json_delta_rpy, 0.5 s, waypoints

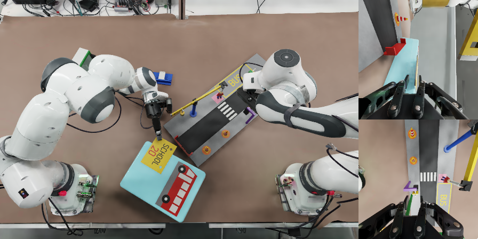R 312 -303 183, 6 -6 -100, 77 63 0, 34. L 169 119 99, -97 -24 -3, -2 -4 100, 29. Camera -80 21 1045, 34 1 -94, 0 -100 -1

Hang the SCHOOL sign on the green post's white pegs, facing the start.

{"right": {"position": {"x": 0.0, "y": 0.1, "z": 0.2}, "grip": 0.40}, "left": {"position": {"x": -14.2, "y": -6.1, "z": 1.9}, "rotation": {"roll": -2.2, "pitch": 1.3, "yaw": 0.8}}}
